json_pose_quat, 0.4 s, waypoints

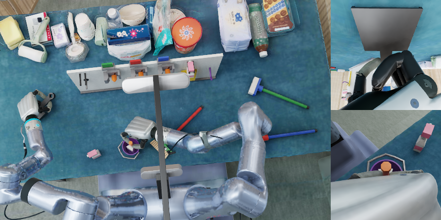R 230 106 65, -55 45 -71, 64 77 -2, 9, tips -7 96 111, -23 113 142, -32 79 99, -43 85 79, -59 88 69. L 436 425 35, 46 -64 -61, 81 59 -1, 19, tips 13 95 116, 34 119 142, 27 81 76, 46 85 70, 60 86 57. Camera -5 -4 1591, 23 -2 -97, -8 -100 0
{"right": {"position": [0.230, 0.106, 0.065], "rotation": [0.361, -0.320, -0.867, -0.124], "gripper": 0.009, "thumb": [-0.007, 0.096, 0.111], "index": [-0.023, 0.113, 0.142], "middle": [-0.032, 0.079, 0.099], "ring": [-0.043, 0.085, 0.079], "little": [-0.059, 0.088, 0.069]}, "left": {"position": [0.436, 0.425, 0.035], "rotation": [0.391, 0.407, 0.801, -0.201], "gripper": 0.019, "thumb": [0.013, 0.095, 0.116], "index": [0.034, 0.119, 0.142], "middle": [0.027, 0.081, 0.076], "ring": [0.046, 0.085, 0.070], "little": [0.060, 0.086, 0.057]}}

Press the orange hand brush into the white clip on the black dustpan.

{"right": {"position": [0.231, 0.105, 0.114], "rotation": [0.361, -0.324, -0.866, -0.124], "gripper": 0.000}, "left": {"position": [0.420, 0.391, 0.075], "rotation": [0.422, 0.379, 0.784, -0.254], "gripper": 0.000}}
